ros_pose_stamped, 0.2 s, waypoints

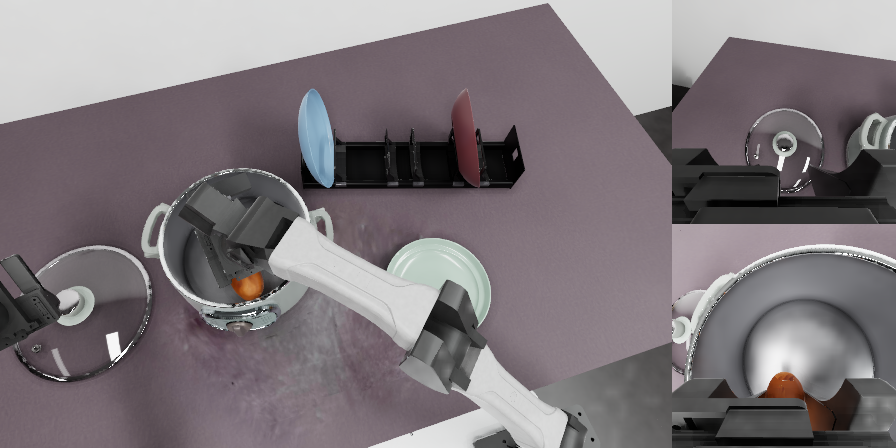R 406 87 85, 37 27 -89, 23 -95 -19, 52. L 401 388 170, 66 14 -74, 21 -98 0, 74. Camera 140 -1 776, 40 -13 -91, -30 -95 0
right_pose: {position: {x: 0.4060, y: 0.0865, z: 0.0847}, orientation: {x: -0.967, y: -0.092, z: -0.204, w: 0.119}}
right_gripper: {position: 0.0515}
left_pose: {position: {x: 0.4013, y: 0.3879, z: 0.1704}, orientation: {x: -0.927, y: -0.097, z: -0.361, w: 0.038}}
left_gripper: {position: 0.0740}

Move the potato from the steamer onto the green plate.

right_pose: {position: {x: 0.4140, y: 0.0863, z: 0.1487}, orientation: {x: -0.949, y: -0.086, z: -0.258, w: 0.159}}
right_gripper: {position: 0.0112}
left_pose: {position: {x: 0.4016, y: 0.3880, z: 0.1705}, orientation: {x: -0.927, y: -0.097, z: -0.361, w: 0.038}}
left_gripper: {position: 0.0737}
